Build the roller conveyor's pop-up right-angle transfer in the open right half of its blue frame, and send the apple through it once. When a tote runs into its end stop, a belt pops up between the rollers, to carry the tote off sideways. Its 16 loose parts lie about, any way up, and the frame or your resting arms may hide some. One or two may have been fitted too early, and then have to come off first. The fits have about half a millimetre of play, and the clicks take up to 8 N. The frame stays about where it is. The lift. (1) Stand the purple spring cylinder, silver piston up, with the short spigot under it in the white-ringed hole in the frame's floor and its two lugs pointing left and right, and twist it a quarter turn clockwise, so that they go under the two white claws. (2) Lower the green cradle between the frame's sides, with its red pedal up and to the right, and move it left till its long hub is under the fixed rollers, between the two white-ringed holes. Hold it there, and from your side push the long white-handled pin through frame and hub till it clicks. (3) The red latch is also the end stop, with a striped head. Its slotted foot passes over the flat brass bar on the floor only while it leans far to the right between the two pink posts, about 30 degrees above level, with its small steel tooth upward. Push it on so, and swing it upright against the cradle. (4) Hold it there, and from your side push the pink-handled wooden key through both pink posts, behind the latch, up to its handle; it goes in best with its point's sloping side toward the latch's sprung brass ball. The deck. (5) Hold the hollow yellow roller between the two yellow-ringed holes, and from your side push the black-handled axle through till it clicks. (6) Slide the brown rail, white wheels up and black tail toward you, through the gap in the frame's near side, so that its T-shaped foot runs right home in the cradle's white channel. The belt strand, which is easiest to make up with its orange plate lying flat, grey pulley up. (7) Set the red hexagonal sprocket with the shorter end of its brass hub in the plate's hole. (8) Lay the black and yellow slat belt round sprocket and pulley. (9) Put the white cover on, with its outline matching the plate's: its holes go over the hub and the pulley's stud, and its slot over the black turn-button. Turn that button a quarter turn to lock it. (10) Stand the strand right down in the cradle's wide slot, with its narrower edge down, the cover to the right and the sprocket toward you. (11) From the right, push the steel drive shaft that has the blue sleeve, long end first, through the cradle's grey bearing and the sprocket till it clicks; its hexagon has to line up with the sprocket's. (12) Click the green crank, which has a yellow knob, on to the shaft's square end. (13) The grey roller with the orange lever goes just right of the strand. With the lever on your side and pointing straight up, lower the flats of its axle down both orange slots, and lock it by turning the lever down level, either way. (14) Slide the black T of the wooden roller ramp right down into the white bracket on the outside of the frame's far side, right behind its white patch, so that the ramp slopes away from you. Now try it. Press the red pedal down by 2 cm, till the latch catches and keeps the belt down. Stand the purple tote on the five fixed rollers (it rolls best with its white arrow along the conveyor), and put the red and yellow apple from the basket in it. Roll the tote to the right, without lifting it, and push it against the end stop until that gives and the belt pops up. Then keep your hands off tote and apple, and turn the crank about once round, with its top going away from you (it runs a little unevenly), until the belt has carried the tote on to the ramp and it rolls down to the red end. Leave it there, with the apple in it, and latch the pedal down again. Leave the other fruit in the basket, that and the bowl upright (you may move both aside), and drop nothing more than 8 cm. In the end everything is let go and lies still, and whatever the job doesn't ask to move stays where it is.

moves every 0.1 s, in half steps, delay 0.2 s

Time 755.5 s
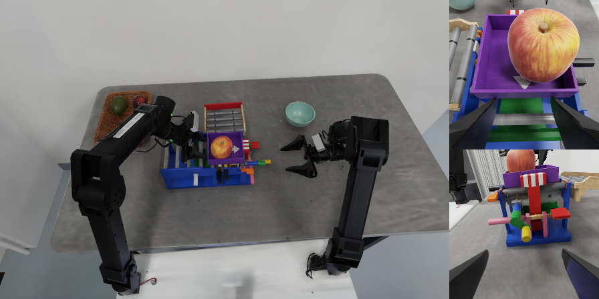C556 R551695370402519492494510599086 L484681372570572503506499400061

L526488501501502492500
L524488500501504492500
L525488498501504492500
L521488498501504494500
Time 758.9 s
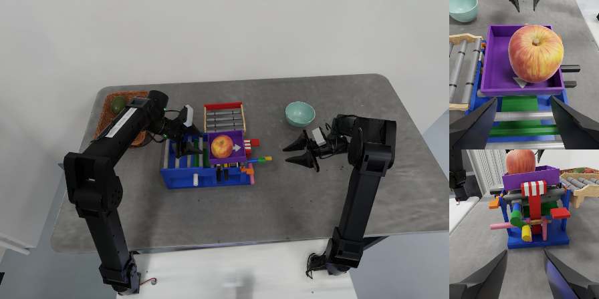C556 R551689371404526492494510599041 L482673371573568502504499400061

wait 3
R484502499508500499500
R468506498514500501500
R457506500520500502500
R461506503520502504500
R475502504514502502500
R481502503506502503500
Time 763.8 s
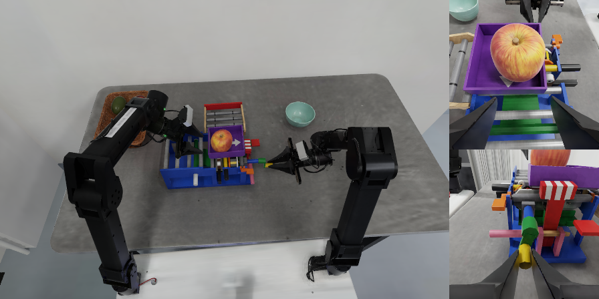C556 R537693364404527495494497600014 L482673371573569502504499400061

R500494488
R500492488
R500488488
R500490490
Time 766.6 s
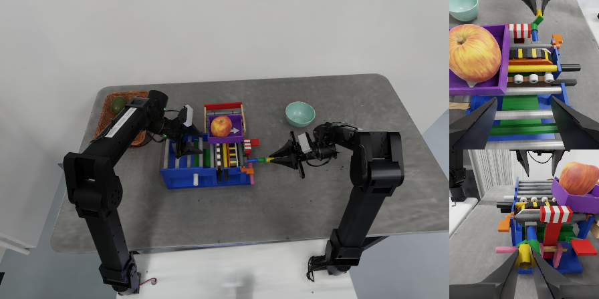C556 R537683363404528494494499600014 L482673371573569502504499400061

R499496518
R498500520
R499500516
R499504514
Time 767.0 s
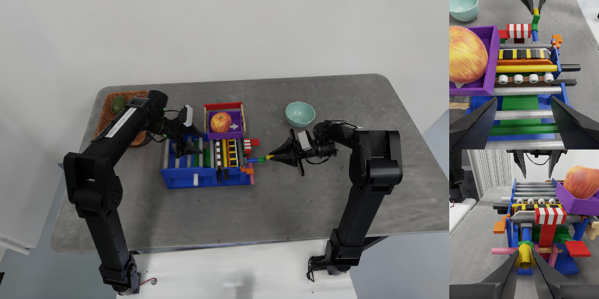C556 R537682366404527495494499600014 L482673371573569502504499400061

R499506516
R499504514
R500508512
R498510514
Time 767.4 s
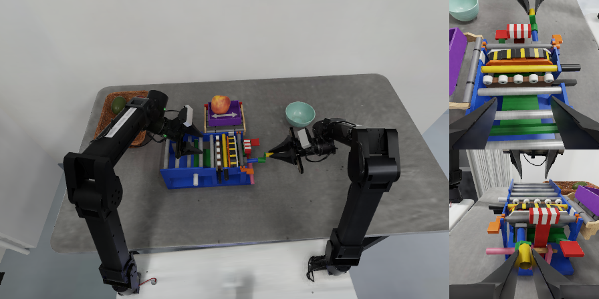C556 R537682368404526495494498600014 L482673371573569502504499400061

R498510512
R500512512
R500514512
R499512508
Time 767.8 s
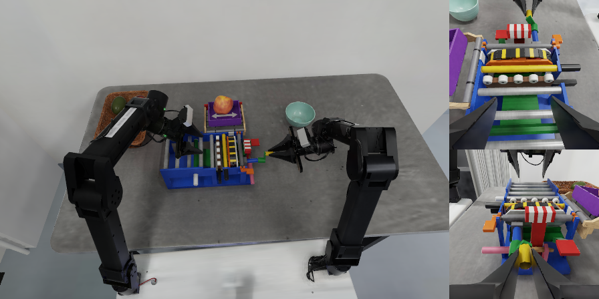C556 R537683370404526495495498600014 L482673371573569502504499400061

R499514508
R499518508
R499516506
R499516504
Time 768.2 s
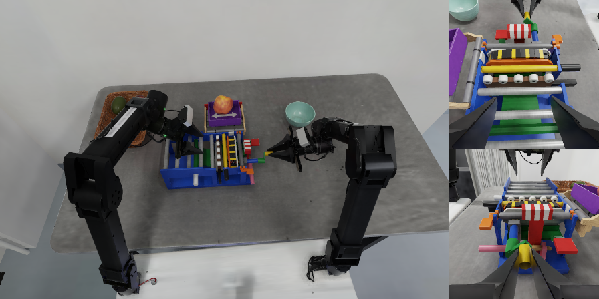C556 R537685371403526495495498600014 L482673371573569502504499400061

R499518504
R499516504
R500518502
R500522500
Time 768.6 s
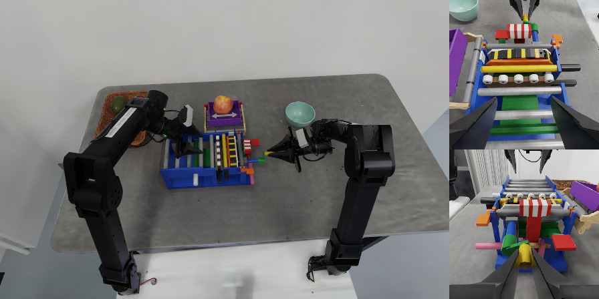C556 R536686372403525495495497600014 L482673371573569502504499400061

R500520498
R501522496
R501526494
R501526494499498494490
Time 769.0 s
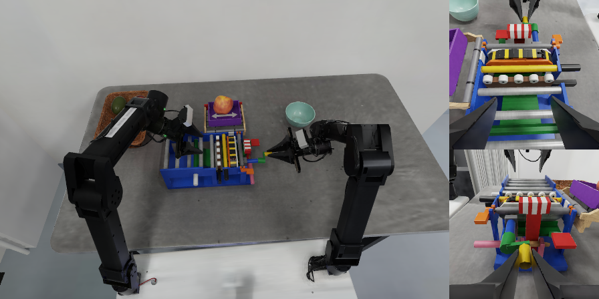C556 R536687372403524496495497600014 L482673371573569502504499400061

R501524494499498494490
R501522494499498492490
R501520494499498492490
R501520494497498491490
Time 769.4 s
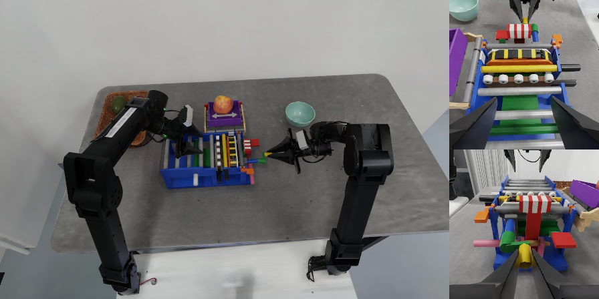C556 R537688372403523496495496600014 L482673371573569502504499400061

R501520494497498491490
R499518494497498491490
R501516496499498492490
R501514496499498492490
R501512496499498494490
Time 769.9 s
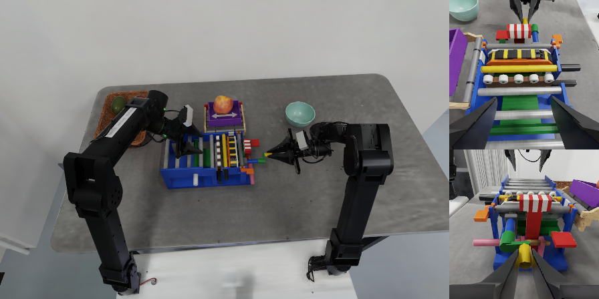C556 R537689372403523496495496600014 L482673371573569502504499400061

R501512496497498493490
R501510496499498494490
R501510496
R500504498500500498490
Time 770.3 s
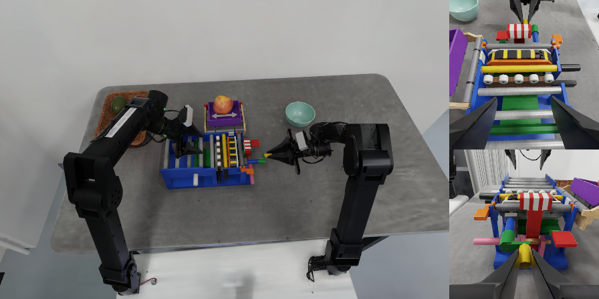C556 R537689372403524496495496600014 L482673371573569502504499400061

R500498500500500500490
hold
hold
hold
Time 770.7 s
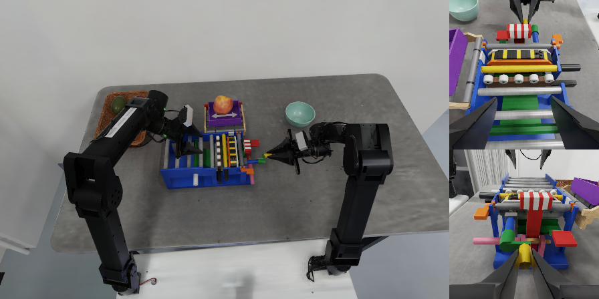C556 R537689372403524496495496600014 L482673371573569502504499400061

hold
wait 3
R500498498500500500516
R500500498500500500516
R500498500500500500512
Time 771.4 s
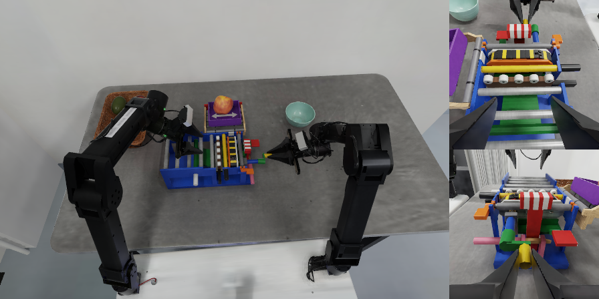C556 R537690372403525496495497600015 L482673371573569502504499400061

R499482508504502511500
R499480508504504511500
R499484508504502509500
R501490506
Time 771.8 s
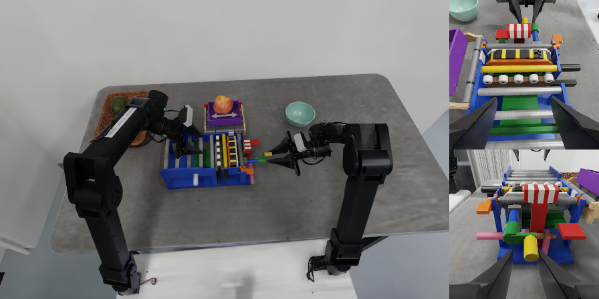C556 R536691370404528494494498600028 L482673371573569502504499400061

R500494502
hold
hold
hold
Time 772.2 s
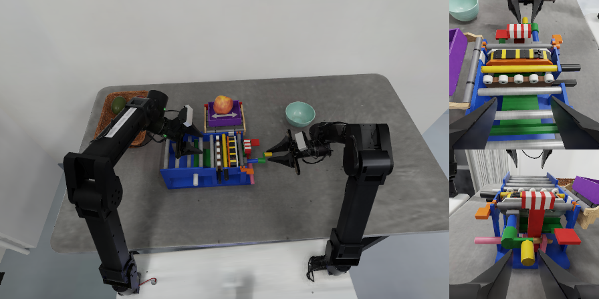C556 R536690371403525495494496600028 L482673371573569502504499400061

hold
R524496500
R547492500502500500500
R561484501504500499500
R557482498507496497500
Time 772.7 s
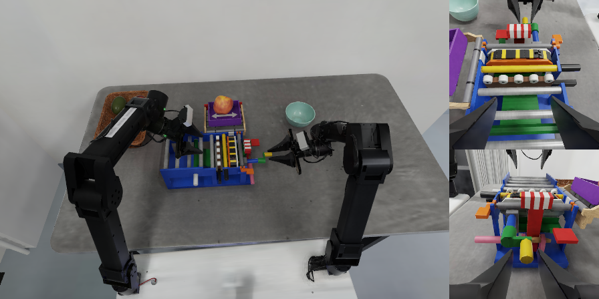C556 R539689372403524496495496600028 L482673371573569502504499400061

R536448517519496495500
R517418531527496495500
R501394537536494492500
R497390528534492490500
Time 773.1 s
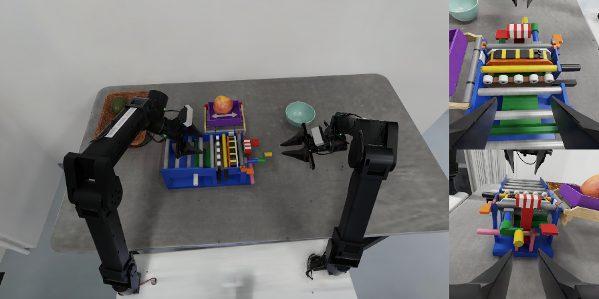C556 R548682376403525499496488599028 L482673371573569503504499400061

R488418510531488483500
R482446497531484477500
R477482490527482472500
R475502489526480470500
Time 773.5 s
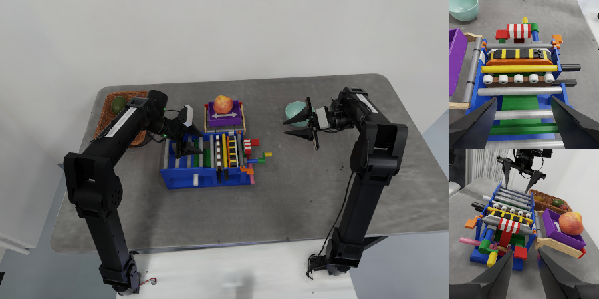C556 R547664382405531501490465593028 L482673371573569503504499400061

R475520491524480468500
R475530491524480466500
R478536496526482466500
R478542498524482466500
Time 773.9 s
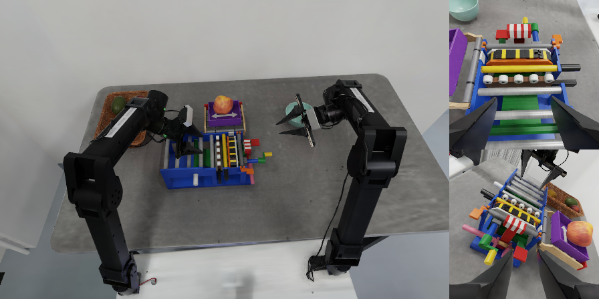C556 R542664380412547495471454584028 L482673371573569502504499400061

R479548502524484466500
R479548504527484464500
R482544509529486465500
R481542513528488467500
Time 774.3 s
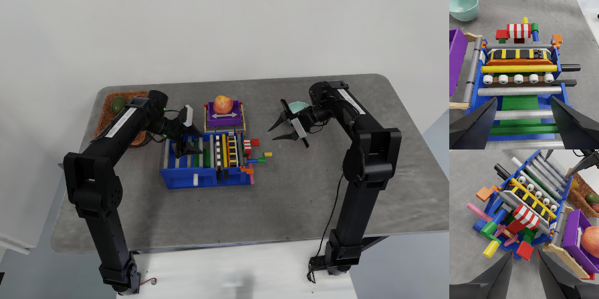C556 R537671380423564494452449571028 L482673371573569503504499400061

R481540517530490469500
R480538519530492469500
R489522516522496480500
R491516517520498481500
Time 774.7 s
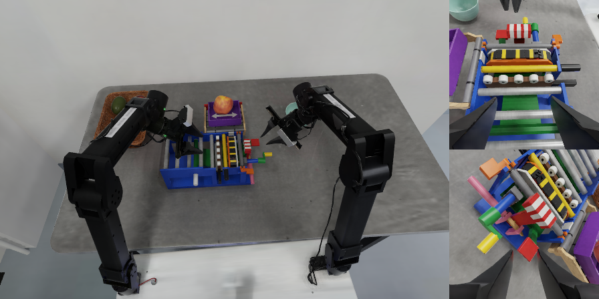C556 R533679381437578500436448557028 L482673371573569503504499400061

R491514519522498482500
R487514516522498482500
R494508513515500486500
R496506513512502490500
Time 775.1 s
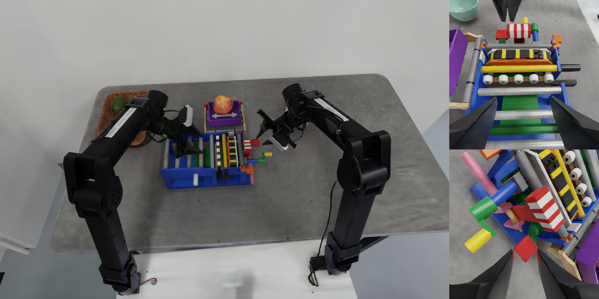C556 R530683383446584509428449548028 L482673371573569503504499400061

R494504513514500490500
R490504512516500489500
R492502513516500489500
R491504515516500489500
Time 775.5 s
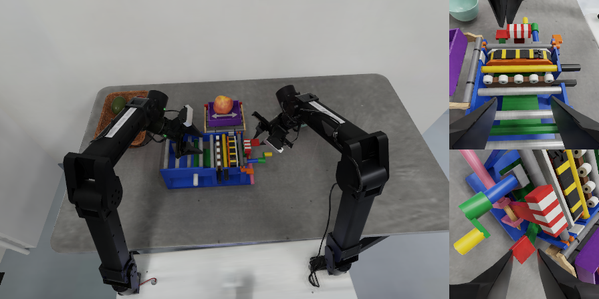C556 R528684385451586514425450543028 L482673371573569503504499400061

R496502511512502492500
R501500508507502495500
R503496507
R503496505
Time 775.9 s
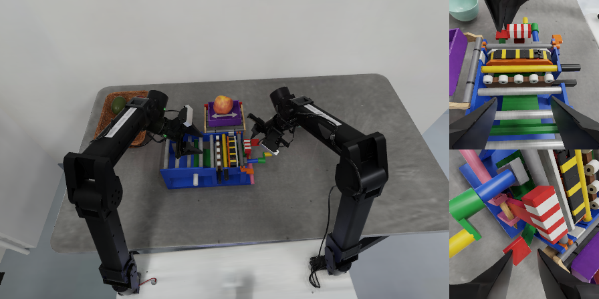C556 R526685386455587520422451539028 L482673371573569503504499400061

R503498505
R503498505
R501498504
hold
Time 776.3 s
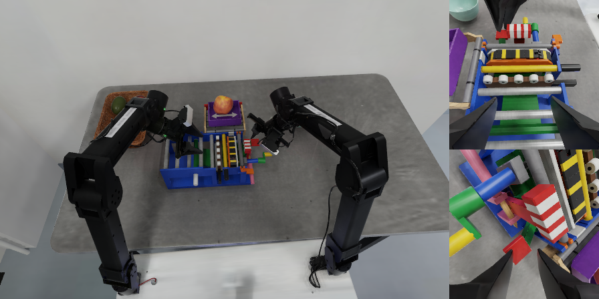C556 R526685386456587520422451539028 L482673371573569503504499400061

hold
hold
R500498502504502501472
R499498506506502501472
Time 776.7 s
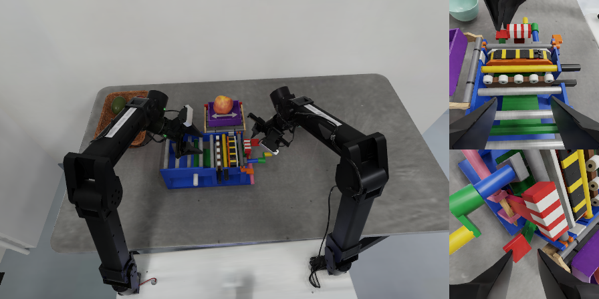C556 R527685387456587521422451539028 L482673371573569503504499400061

R499500504506502501486
hold
hold
hold
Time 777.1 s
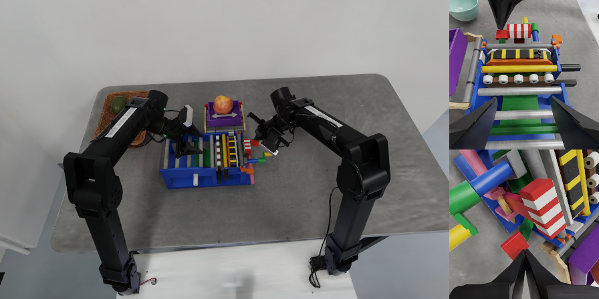C556 R527684388456586524423450538000 L482673371573569503504499400061

hold
hold
R500506500
R500512500
R500514500
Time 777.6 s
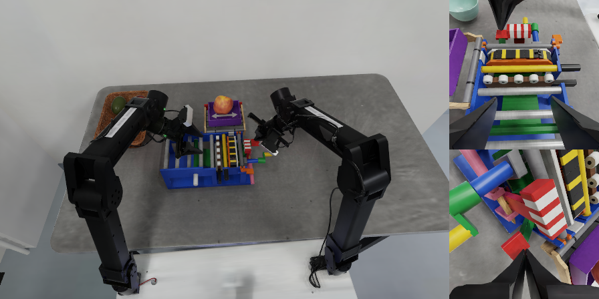C556 R527685387456586525423450538000 L482673371573569503504499400061

R500514502
R500516502
R500514502
R500518500
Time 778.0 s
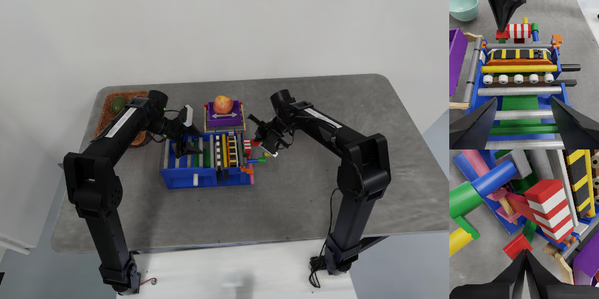C556 R527686387456586525423449538000 L482673371573569503504499400061

R500518502
R500516500
R500518500
R502524498
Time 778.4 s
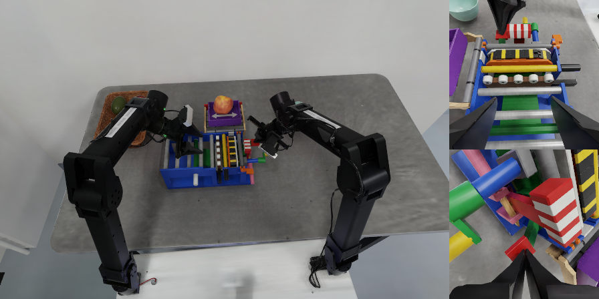C556 R526688388456586526423449538000 L482673371573569503504499400061

R503526496
R505530495494500497500
R505534495495500495500
R505534495493500495500
